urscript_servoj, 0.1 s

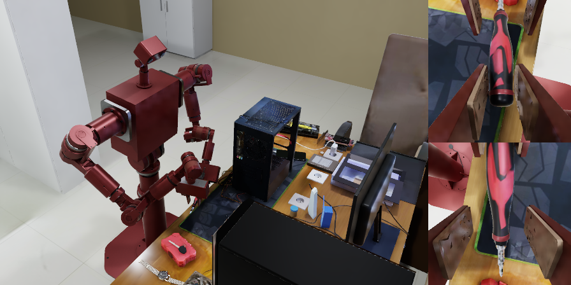R joints 148 -96 -125 -84 40 123 -52, 336 -72 92, -5 16 -99, 96 27 0, 40. L joints 66 98 -36 -106 -22 79 12, 321 -12 88, 19 -68 -71, -96 -27 0, 19. Base. Camera 1115 -1093 1292, -45 69 -56, 84 55 0
servoj([2.5818, -1.6825, -2.1768, -1.4658, 0.7009, 2.1470, -0.9144]) # right
rq_move(116) # right
servoj([1.1533, 1.7101, -0.6291, -1.8485, -0.3800, 1.3767, 0.2093]) # left
rq_move(190) # left
set_base([0.000, 0.000, 0.0000])

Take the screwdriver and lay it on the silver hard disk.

servoj([2.6141, -1.6949, -2.1380, -1.5069, 0.7201, 2.2230, -0.8912]) # right
rq_move(117) # right
servoj([1.1697, 1.6617, -0.6448, -1.9016, -0.4245, 1.3836, 0.2492]) # left
rq_move(255) # left
set_base([0.000, 0.000, 0.0003])
